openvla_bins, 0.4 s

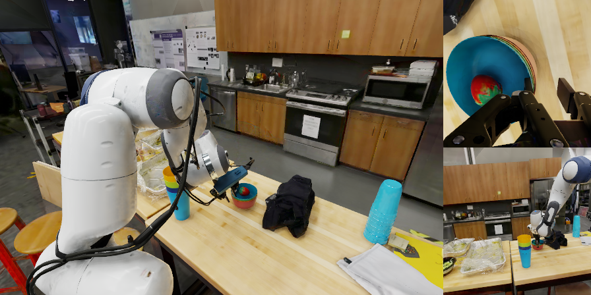R 40 213 999, 34 76 55, -81 54 -24, 34. Camera 706, -6 -89 -45

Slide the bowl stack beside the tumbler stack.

131 134 132 128 129 128 0
